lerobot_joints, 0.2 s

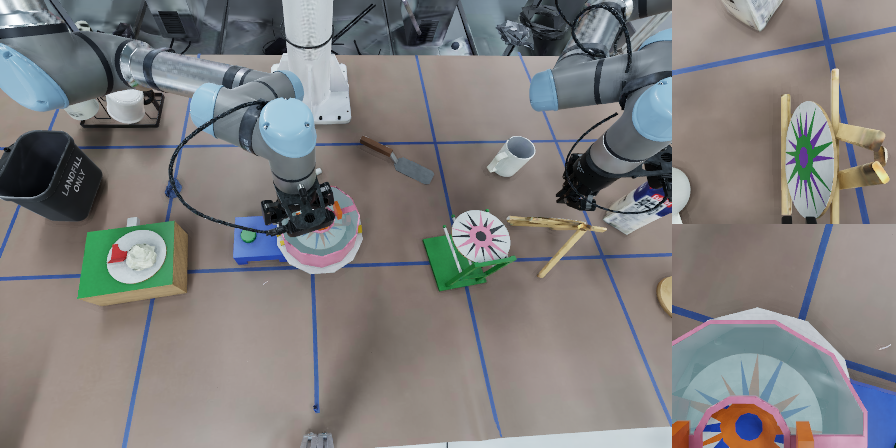R joints 39 -34 80 -99 115 43, 538 -34 162, 0 0 -100, 29 -96 0, 87. L joints -66 -103 -106 -74 -123 -107, 525 563 204, -7 20 -98, 98 -16 -10, 12. Camera 852 -1 823, -41 6 -91, 6 100 4
{"right_j1.pos": 38.6, "right_j2.pos": -34.0, "right_j3.pos": 80.4, "right_j4.pos": -98.6, "right_j5.pos": 115.2, "right_j6.pos": 43.3, "right_grip.pos": 100, "left_j1.pos": -65.6, "left_j2.pos": -103.2, "left_j3.pos": -105.8, "left_j4.pos": -73.7, "left_j5.pos": -122.8, "left_j6.pos": -107.5, "left_grip.pos": 14}

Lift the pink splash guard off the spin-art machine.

{"right_j1.pos": 38.7, "right_j2.pos": -34.0, "right_j3.pos": 80.4, "right_j4.pos": -98.7, "right_j5.pos": 115.3, "right_j6.pos": 43.3, "right_grip.pos": 99, "left_j1.pos": -65.6, "left_j2.pos": -103.2, "left_j3.pos": -105.8, "left_j4.pos": -73.7, "left_j5.pos": -122.8, "left_j6.pos": -107.5, "left_grip.pos": 14}
